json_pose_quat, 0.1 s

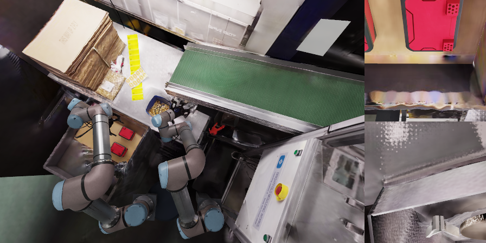R 721 -49 818, 55 -68 -49, 78 63 0, 42. L 496 398 928, -30 -68 -67, 91 -41 0, 87. Camera 274 -37 2114, 24 2 -97, 6 -100 -1
{"right": {"position": [0.721, -0.049, 0.818], "rotation": [0.458, 0.371, 0.778, -0.219], "gripper": 0.042}, "left": {"position": [0.496, 0.398, 0.928], "rotation": [0.223, 0.766, 0.497, -0.342], "gripper": 0.087}}

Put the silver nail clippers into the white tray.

{"right": {"position": [0.665, -0.025, 0.872], "rotation": [0.458, 0.371, 0.777, -0.218]}, "left": {"gripper": 0.088}}
